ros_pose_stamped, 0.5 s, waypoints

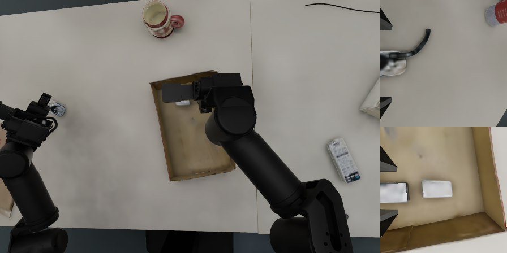R 515 -150 66, -1 24 -97, 100 4 -1, 52. L 499 424 71, 34 51 -79, 84 -55 0, 84. Camera 447 -197 739, -3 13 -99, -2 -99 -13
right_pose: {position: {x: 0.5153, y: -0.1503, z: 0.0655}, orientation: {x: -0.690, y: -0.714, z: -0.081, w: 0.088}}
right_gripper: {position: 0.0515}
left_pose: {position: {x: 0.4987, y: 0.4237, z: 0.0710}, orientation: {x: -0.833, y: -0.449, z: -0.286, w: 0.153}}
left_gripper: {position: 0.0842}

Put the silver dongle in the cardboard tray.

right_pose: {position: {x: 0.5167, y: -0.1503, z: 0.0978}, orientation: {x: -0.690, y: -0.714, z: -0.083, w: 0.086}}
right_gripper: {position: 0.0752}
left_pose: {position: {x: 0.4987, y: 0.4237, z: 0.0711}, orientation: {x: -0.833, y: -0.449, z: -0.286, w: 0.153}}
left_gripper: {position: 0.0848}
